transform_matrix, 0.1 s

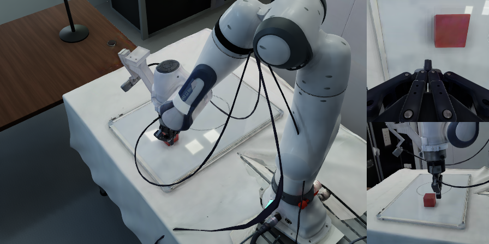R 401 159 81, -1 1 -100, 6 -100 -1, 1. Camera -286 639 1136, 52 -41 -75, -61 -79 0
matrix: 0.998 0.056 -0.013 0.401 0.056 -0.998 0.011 0.159 -0.012 -0.012 -1.000 0.081; gripper: 0.001

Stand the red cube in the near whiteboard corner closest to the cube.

matrix: 0.999 0.048 -0.014 0.416 0.048 -0.999 0.011 0.155 -0.013 -0.011 -1.000 0.104; gripper: 0.042
